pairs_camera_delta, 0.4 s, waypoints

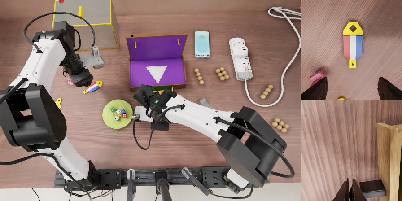R 33 83 763, -2 28 96, 11 -95 28, 0. L -261 -85 749, 1 31 95, 55 79 -27, 54. Camera 785, -1 -30 -95

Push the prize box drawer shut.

R: position x=-5 y=-50 z=+13 rotation rx=-0.8 ry=+0.5 rz=-0.1 | L: position x=+0 y=-1 z=+0 rotation rx=-0.3 ry=-0.3 rz=+0.0 grip=+1
